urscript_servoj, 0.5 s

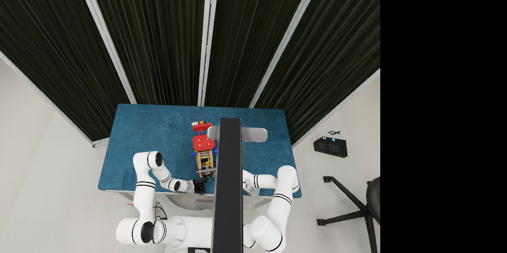R joints 55 -89 27 -105 57 90 14, 296 -276 21, 53 41 -74, -6 -85 -52, 36, tips -9 73 133, -8 131 139, -15 90 84, -33 89 79, -52 94 76. L joints -89 -95 7 -101 20 22 241, 290 -53 63, 44 -90 -2, -4 0 -100, 19, tips -7 72 134, -5 115 141, 5 84 86, 23 85 82, 42 91 79. Camera -11 51 1268, 48 1 -88, 4 -100 1
servoj([0.9627, -1.5479, 0.4688, -1.8264, 1.0020, 1.5710, 0.2420]) # right
rq_move(166) # right
set_thumb([-0.009, 0.073, 0.133]) # right
set_index([-0.008, 0.131, 0.139]) # right
set_middle([-0.015, 0.090, 0.084]) # right
set_ring([-0.033, 0.089, 0.079]) # right
set_little([-0.052, 0.094, 0.076]) # right
servoj([-1.5447, -1.6527, 0.1274, -1.7586, 0.3514, 0.3827, 4.2109]) # left
rq_move(209) # left
set_thumb([-0.007, 0.072, 0.134]) # left
set_index([-0.005, 0.115, 0.141]) # left
set_middle([0.005, 0.084, 0.086]) # left
set_ring([0.023, 0.085, 0.082]) # left
set_little([0.042, 0.091, 0.079]) # left

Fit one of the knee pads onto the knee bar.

servoj([0.9737, -1.5125, 0.4964, -1.8644, 1.0369, 1.5930, 0.2415]) # right
rq_move(255) # right
rq_move(255) # left
set_thumb([-0.007, 0.071, 0.134]) # left
set_index([-0.005, 0.114, 0.140]) # left
set_middle([0.006, 0.084, 0.087]) # left
